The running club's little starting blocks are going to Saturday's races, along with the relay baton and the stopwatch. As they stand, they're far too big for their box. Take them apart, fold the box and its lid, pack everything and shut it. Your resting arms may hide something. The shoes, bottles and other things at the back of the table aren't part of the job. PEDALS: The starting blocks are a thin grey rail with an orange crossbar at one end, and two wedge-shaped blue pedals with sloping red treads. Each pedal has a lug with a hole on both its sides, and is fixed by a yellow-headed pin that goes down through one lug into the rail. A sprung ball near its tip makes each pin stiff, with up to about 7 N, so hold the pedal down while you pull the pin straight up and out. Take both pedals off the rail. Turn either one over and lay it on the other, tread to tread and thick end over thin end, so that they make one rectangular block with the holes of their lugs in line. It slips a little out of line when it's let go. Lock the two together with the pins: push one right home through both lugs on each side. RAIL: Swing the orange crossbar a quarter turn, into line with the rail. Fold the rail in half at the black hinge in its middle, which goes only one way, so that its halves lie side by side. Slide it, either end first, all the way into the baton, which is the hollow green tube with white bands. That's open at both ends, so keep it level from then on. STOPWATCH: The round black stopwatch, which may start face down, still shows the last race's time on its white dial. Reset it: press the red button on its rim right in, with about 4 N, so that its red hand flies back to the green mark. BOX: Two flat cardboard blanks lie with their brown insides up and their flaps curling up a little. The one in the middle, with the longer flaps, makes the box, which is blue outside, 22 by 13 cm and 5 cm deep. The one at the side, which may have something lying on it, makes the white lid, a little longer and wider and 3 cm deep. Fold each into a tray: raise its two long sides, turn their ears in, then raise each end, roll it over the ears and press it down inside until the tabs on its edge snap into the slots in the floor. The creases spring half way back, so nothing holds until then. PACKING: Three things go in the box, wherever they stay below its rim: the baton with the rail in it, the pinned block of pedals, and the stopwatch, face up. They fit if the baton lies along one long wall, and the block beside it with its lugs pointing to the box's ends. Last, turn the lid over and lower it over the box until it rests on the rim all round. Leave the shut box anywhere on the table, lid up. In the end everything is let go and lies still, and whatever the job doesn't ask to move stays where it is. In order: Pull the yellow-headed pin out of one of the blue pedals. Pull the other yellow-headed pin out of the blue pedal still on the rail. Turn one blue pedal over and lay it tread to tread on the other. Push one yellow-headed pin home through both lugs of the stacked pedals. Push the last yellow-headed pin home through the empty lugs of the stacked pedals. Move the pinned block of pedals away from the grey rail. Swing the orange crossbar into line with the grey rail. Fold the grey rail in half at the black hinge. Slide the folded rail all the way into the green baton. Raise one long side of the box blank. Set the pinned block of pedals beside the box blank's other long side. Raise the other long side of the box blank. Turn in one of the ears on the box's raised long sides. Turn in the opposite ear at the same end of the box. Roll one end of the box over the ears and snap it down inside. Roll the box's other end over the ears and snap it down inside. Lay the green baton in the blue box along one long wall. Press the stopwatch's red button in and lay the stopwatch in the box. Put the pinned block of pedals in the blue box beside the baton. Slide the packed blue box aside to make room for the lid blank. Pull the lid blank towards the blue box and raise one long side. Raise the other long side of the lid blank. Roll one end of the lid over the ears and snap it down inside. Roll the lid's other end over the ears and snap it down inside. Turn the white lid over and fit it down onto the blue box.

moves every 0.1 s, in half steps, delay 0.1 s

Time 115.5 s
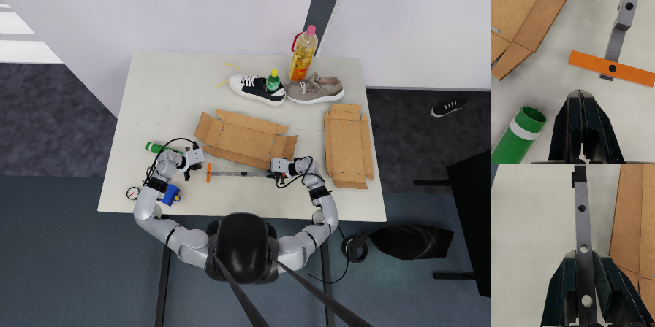C571 R531736322422563500502502600013e575705274 L468736327552584513521502402000e435692277

L555504508
L550504496
L547504474
L546502459
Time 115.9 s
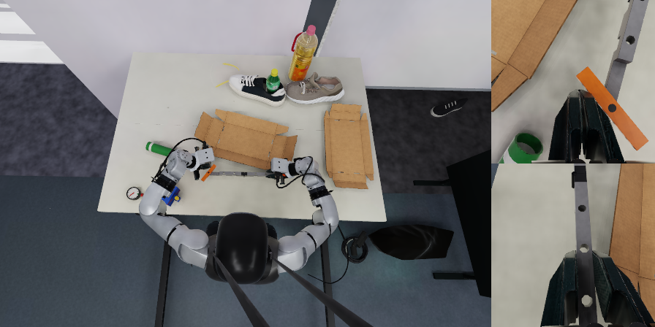C571 R531736322422563500502502600013e575705274 L477737328552585514521503402000e437693280

L530500467
L517498482
L507500495
L505502496
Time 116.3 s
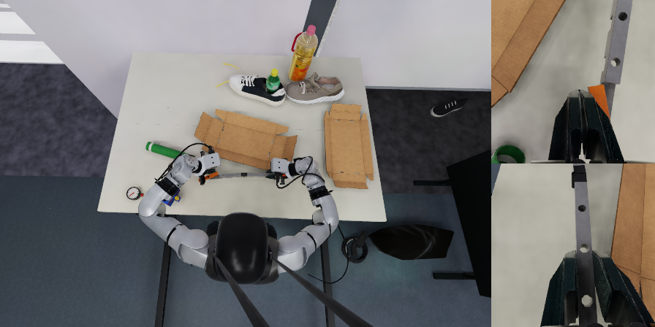C571 R531736322422563499501502600013e575705274 L481737323552585513521503402000e437694279

L510508487499504497500
L518514476498508495500
L530510459500512491500
L536502452502514488500
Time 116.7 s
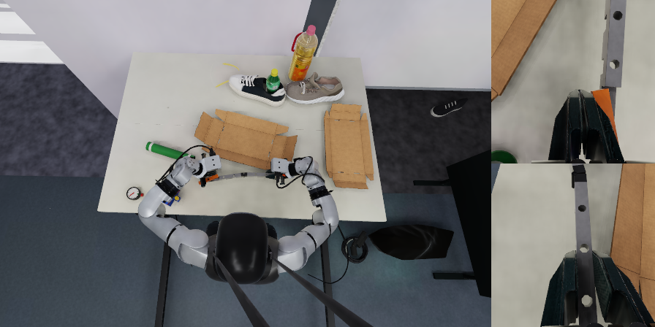C571 R531736322422563500501502600013e575705274 L483738321553584512519502402000e436695278

L548496451504518484500
L559494457503522483500
L565494463504524481500
L565498461502524480500
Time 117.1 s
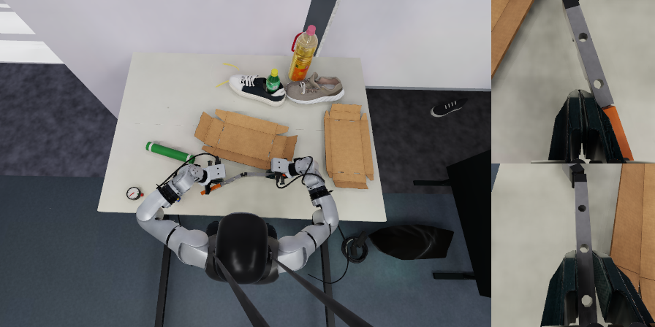C571 R531736322422563500502502600013e575705274 L490738313561579508510502400000e435697276

L565500466501522478500
L569498472500520475500
L570498477501516473500
L568500481501508473500
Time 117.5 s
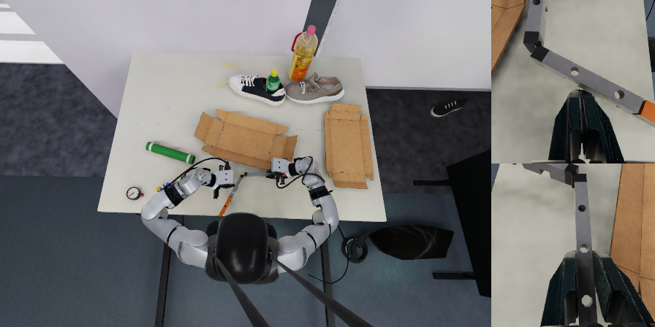C571 R531736322422563500502502600013e575705274 L501738308571570500498502400000e437701277

L545500489501504482500
L541500496500502488500
L540500502499502493500
L545500502498502495500
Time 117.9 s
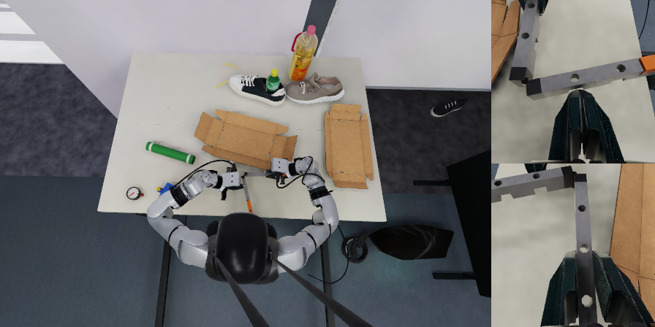C571 R531736322422563500502502600013e575704274 L509738307578563499496503400000e440705278

L529500502
L519500506e518516508
L518502508e518514508
L518500513
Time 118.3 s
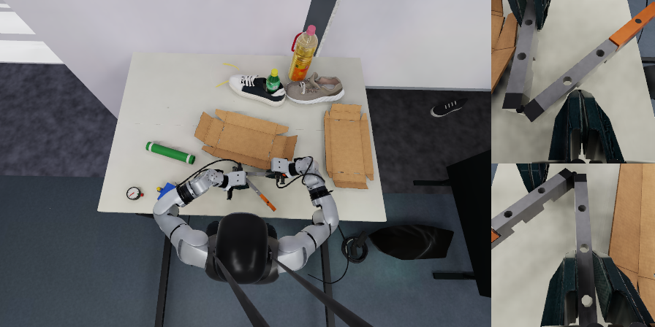C571 R531736322422563501502502600013e575704274 L515738307579561497495501400000e444707281

L514500515
L515500513
L515500513
L515500511
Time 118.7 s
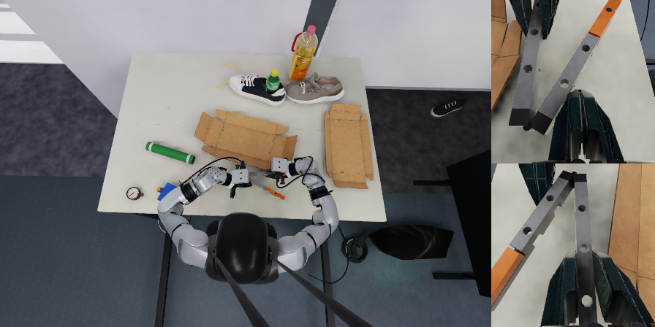C571 R531736322422563501503501600013e575704274 L517738309579561497495501400000e447708283

L509502508
L507500504
L503500502
hold
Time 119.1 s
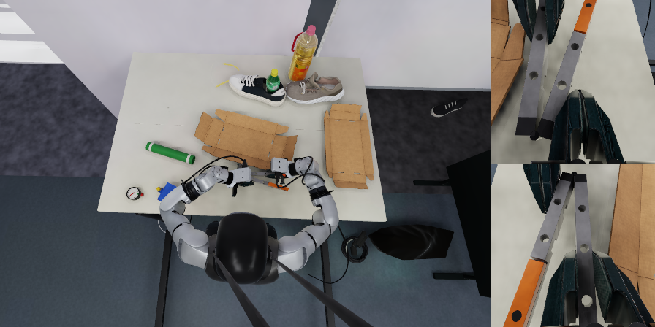C571 R531736322422563501502502600013e575705274 L518738310579561497495501400000e448709284

hold
hold
hold
hold
hold
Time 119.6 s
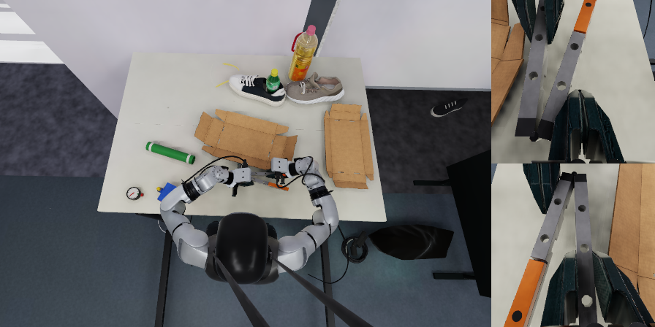C571 R531736322422563501503502600013e575705274 L519738310579561497495501400000e448708284

L483476502
L467450502
L456432501
R499526486501496498490 L451446502501502503514
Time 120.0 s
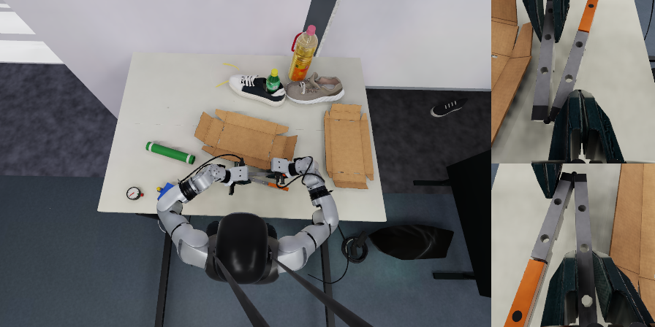C571 R531736322422563500502502600013e575705273 L514733312578562500496504400000e446706283

R500554472501492498490 L444466505504502509507
R498570462501488498490 L441478508509502512500
R501556478504492497490 L435486514514502517500
R502542492 L425494522516500520506
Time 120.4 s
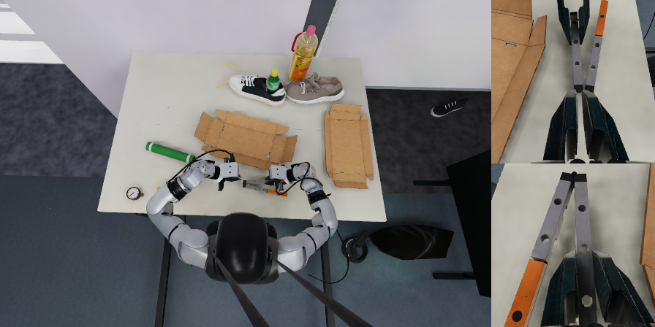C571 R530744316422562494495503600013e575708271 L504727314574567503496509400005e440699281

R504530500502500497490 L433498522514500520506
R504520500499500497514 L433500522516500520509
R506512501 L427502523517500523506
R505506503501502498496e505490503 L431502521515500522500
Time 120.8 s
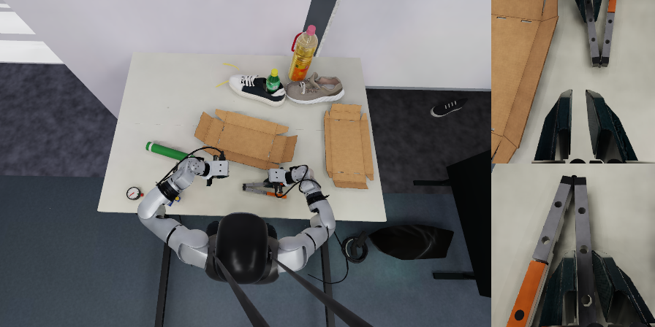C571 R530748315422563494494502600019e574710271 L493726318565575511494519402014e436694277

R503504502501502498504e505488503 L430504523513500521507
R503504502501502498507 L423504523514500524507
R503504502498502499507 L428504522512500523500
R506476501499504497505 L426504521514500524506
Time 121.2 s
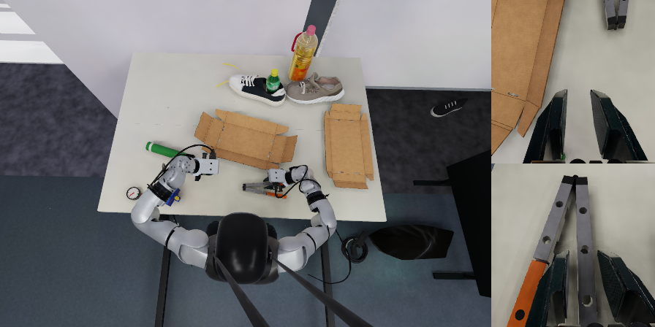C571 R530748315422563493493502600025e575709271 L481726323555581520491529405022e433691274

R507450499499504497505 L421504522514498524506
R500440496 L424504521513498521500
R500460496501504503518 L425502522515498522507
R505482491501508503518 L420502524516498525506
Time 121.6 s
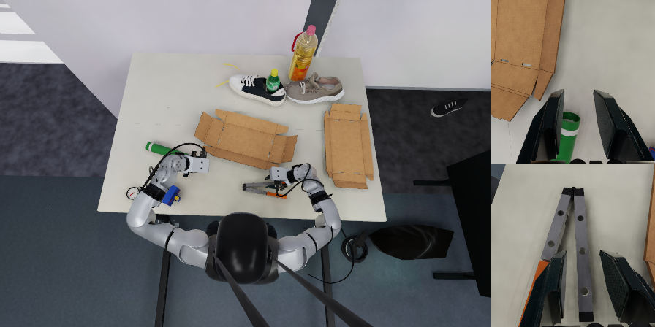C571 R531742315423564495495502600033e577705270 L469726327544585528486537408029e432688271

R507494492501508503510 L424502521515498522500
R509496492502508501519 L423504523515498522507
R511498492502510501518 L417502525516496525507
R511500492500510500510 L422502520515496522500
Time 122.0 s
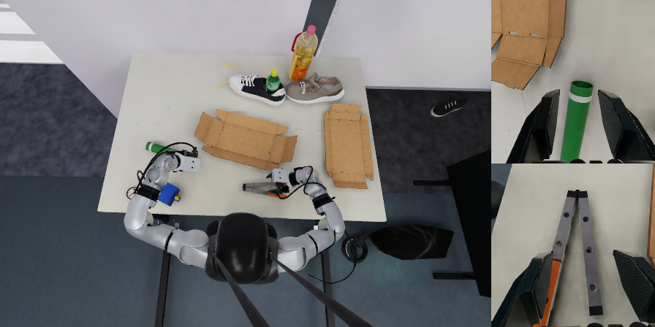C571 R532741313423563497499503600058e580704267 L457726332532587538481545413038e431687269

R508498493502510501519 L419502521514496524506
R511500492502510501518 L415502521516496525506e497508494
R512500491502508501510 L422500520514496524500
R506498497 L424506521515498522505
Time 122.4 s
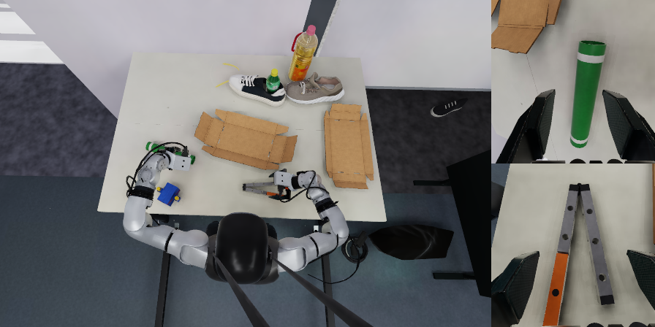C571 R534742311423563501504503600080e582704264 L444727336520586547474551418045e430687269

R503496502 L427506523518498521505
R503496504 L437512518514496517500
R503498502 L458528506505496512500
L477536501500496504500
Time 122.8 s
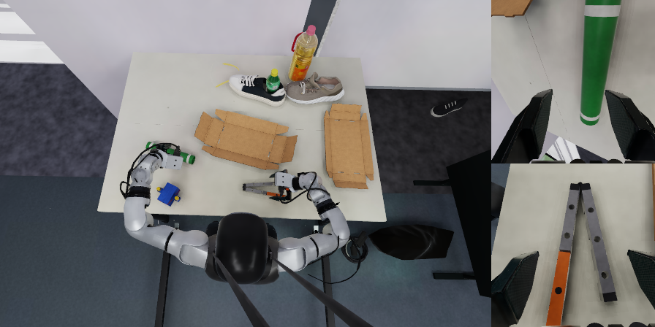C571 R535742310422563502505502600081e582703263 L435728341511582556469556424050e430689269

R503498502 L483538497
L484532496
L484528496
L487524495
